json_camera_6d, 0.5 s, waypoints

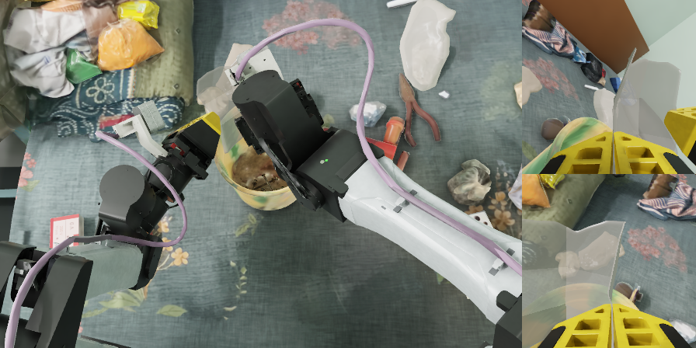R 9 -111 748, -19 -53 83, 88 -46 -9, 0. L -74 -80 782, 55 -79 27, 45 0 -90, 0. Camera 875, -5 -37 -93
{"right": {"position": [0.009, -0.111, 0.748], "rotation": [-0.430, -0.716, -0.551, 0.883, -0.460, -0.091], "gripper": 0.000}, "left": {"position": [-0.074, -0.080, 0.782], "rotation": [-0.705, -0.615, -0.353, 0.446, 0.003, -0.895], "gripper": 0.000}}

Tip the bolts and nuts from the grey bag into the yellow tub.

{"right": {"position": [0.042, -0.083, 0.738], "rotation": [-0.156, -0.927, -0.340, 0.941, -0.244, 0.234], "gripper": 0.000}, "left": {"position": [-0.050, -0.062, 0.753], "rotation": [-0.486, -0.845, -0.223, 0.610, -0.145, -0.779], "gripper": 0.000}}
